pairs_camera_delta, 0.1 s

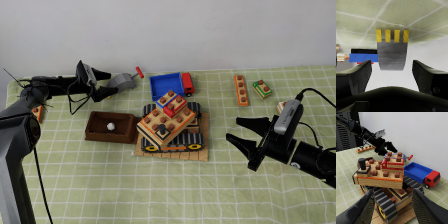R 161 42 580, -79 -34 51, 57 -71 42, 46. L -200 -101 861, 82 -12 55, -45 -74 50, 67. Camera 711, -5 -54 -84

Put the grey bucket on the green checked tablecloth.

R: position x=+0 y=+0 z=+0 grip=-1 | L: position x=+14 y=-4 z=+9 rotation rx=-0.7 ry=-0.6 rz=-0.6 grip=+1
